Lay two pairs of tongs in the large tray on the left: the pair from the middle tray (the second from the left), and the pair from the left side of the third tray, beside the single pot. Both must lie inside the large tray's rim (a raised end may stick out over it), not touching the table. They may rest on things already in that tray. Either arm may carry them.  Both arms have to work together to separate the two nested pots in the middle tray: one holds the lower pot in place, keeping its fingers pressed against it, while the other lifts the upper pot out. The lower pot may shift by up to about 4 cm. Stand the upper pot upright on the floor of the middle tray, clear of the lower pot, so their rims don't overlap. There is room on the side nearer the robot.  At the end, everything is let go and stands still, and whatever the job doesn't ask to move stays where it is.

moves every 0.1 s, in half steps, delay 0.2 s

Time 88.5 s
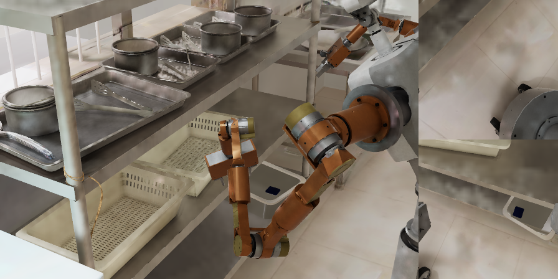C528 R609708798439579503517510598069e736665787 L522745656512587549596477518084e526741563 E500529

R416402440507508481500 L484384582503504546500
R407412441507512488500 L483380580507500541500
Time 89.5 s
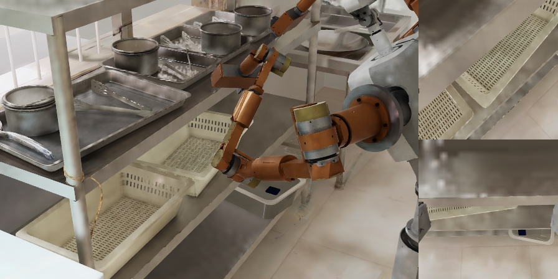C528 R556670778446577535556502583069e664610802 L514685699465566566593516533084e513704607 E500529

R400482481519524519500 L486414564528480499500e484440527
R420486483516520514500 L488430551523484502500
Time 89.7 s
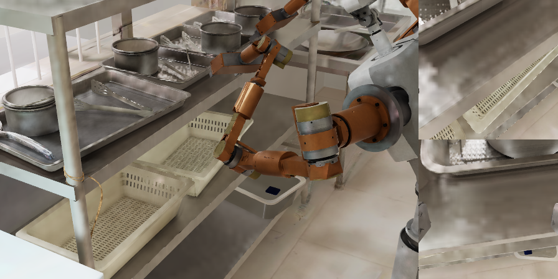C528 R542666777443568547565501576069e648603796 L512674708461557572590509542084e514699611 E500529

R449492488510512508500 L491454534517488501500
R467496490508506505500 L495472522510494501500
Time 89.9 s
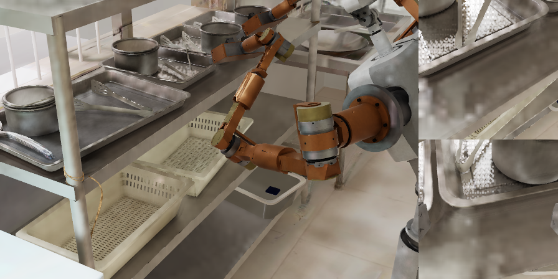C528 R532664775444561556571501570069e635600789 L510665714455550574587504549084e513693614 E500529

R487500494 L498488511e481478500
L499498506e481484496
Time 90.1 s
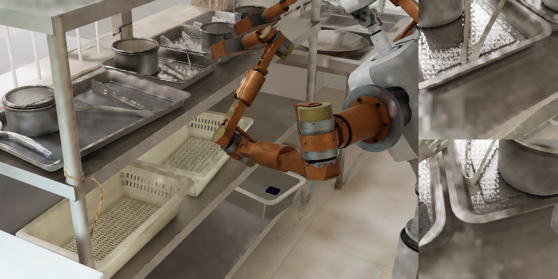C528 R526663774444557560573501568069e628599785 L509662716453547575585502553084e513691614 E500529

L496498500
hold
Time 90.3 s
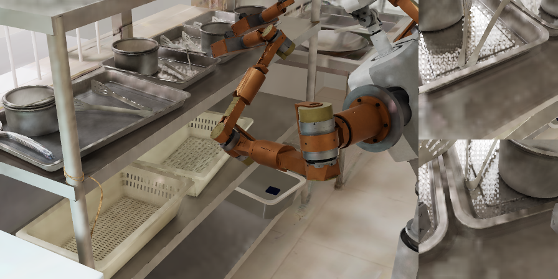C528 R525663774445556561574500567069e626599784 L510661717452546575585502553084e512689614 E500529

hold
B505501500
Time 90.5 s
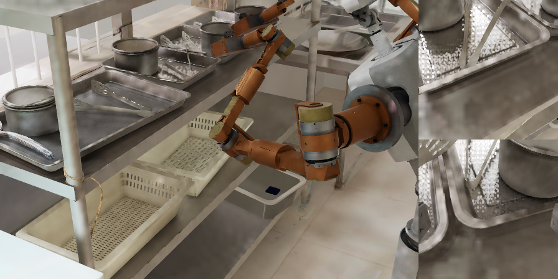C528 R525663774445556561574500567069e625599784 L509661717452546575585502553084e511688614 E500529

B510502500
B514503500
B517503500
B518504500
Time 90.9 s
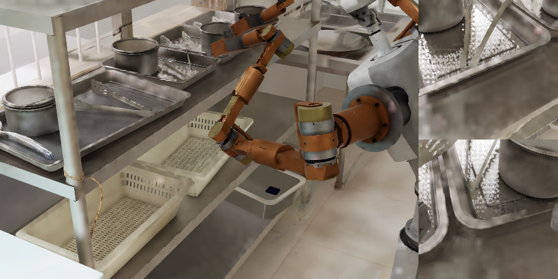C528 R524663774445556561574500567069e625599785 L509661717452546575585502553084e510688615 E500529

B518504501
B519504501
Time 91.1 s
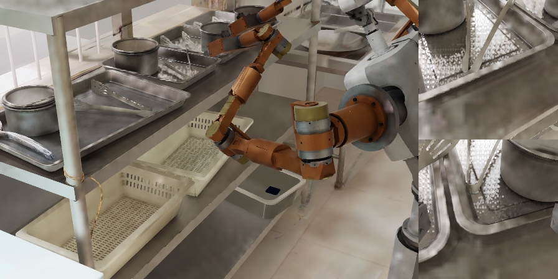C528 R522663775445556561574500567069e623599785 L506661718452546575585502553084e508688616 E500529

B519504501
B519504500
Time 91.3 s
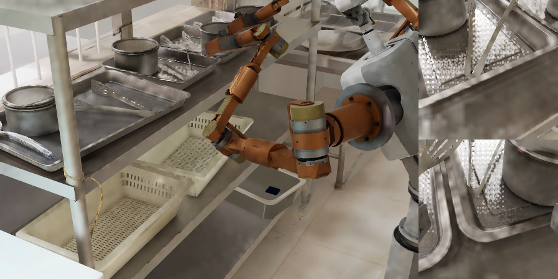C528 R520663776445556561574500567069e621599786 L504661719452546575585502553084e506688617 E500529

B519505500
B518505500
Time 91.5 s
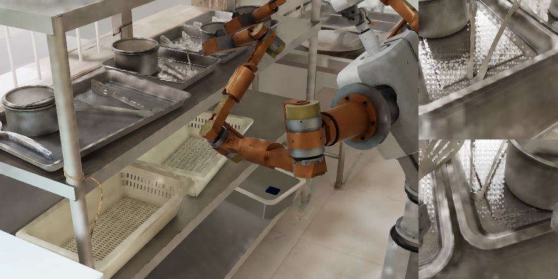C528 R518663777445556561574500567069e618599787 L502661720452546575585502553084e504688618 E500529

B518505500
B518504500
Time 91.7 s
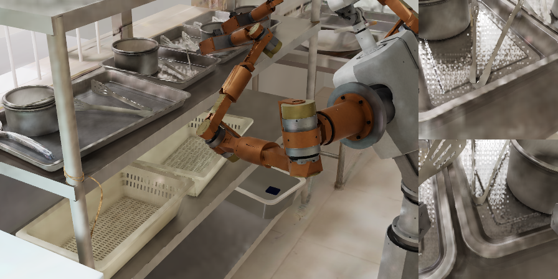C528 R516663778445556561574500567069e616599788 L500661721452546575585502553084e502688618 E500529

B518504500
B519504501
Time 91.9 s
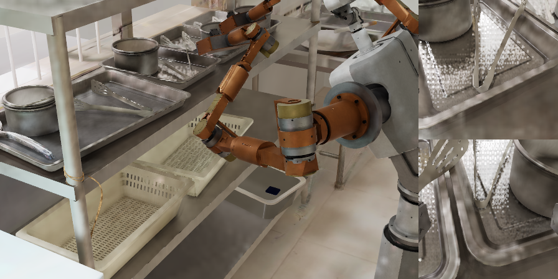C528 R513663779445556561574500567069e614599789 L497661722452546575585502553084e499688619 E500529

B519504501
B519504500
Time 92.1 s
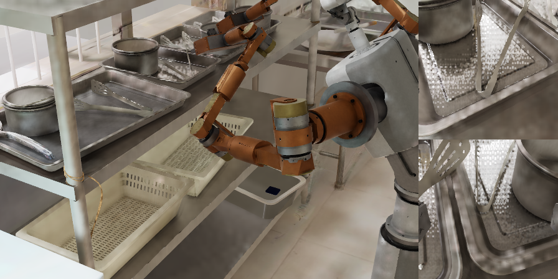C528 R511663780445556561574500567069e612599790 L495661723452546575585502553084e497688620 E500529

B518504500
B518504500
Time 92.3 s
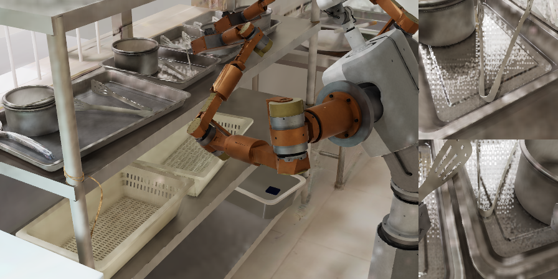C528 R509663781445556561574500567069e609599791 L493661724452546575585502553084e495688621 E500529

B518505500
B518505500
